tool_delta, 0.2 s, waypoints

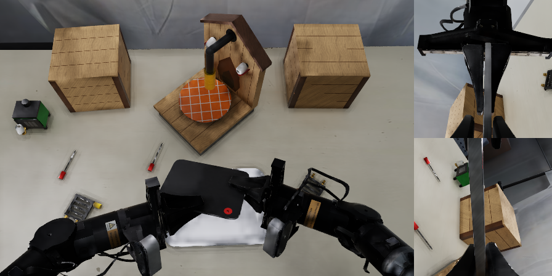R 52 615 209, -90 18 41, 1 -90 43, 4. L -24 588 161, 93 18 33, -2 90 -43, 10. Camera 852, -1 89 45, 100 1 0

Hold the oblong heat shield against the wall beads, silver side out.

R501501500500500500496 L500501500500500500516
